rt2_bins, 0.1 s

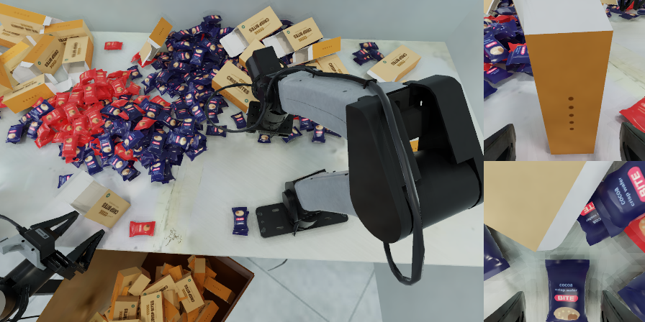R 229 -367 38, 31 0 -95, -28 -95 -9, 51. L 55 60 53, 71 -66 -22, -68 -73 -3, 72. Camera -121 -246 599, 43 -7 -90, -18 -98 -1

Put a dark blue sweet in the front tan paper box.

0 127 127 125 128 130 127 124 131 126 127 128 128 128 69
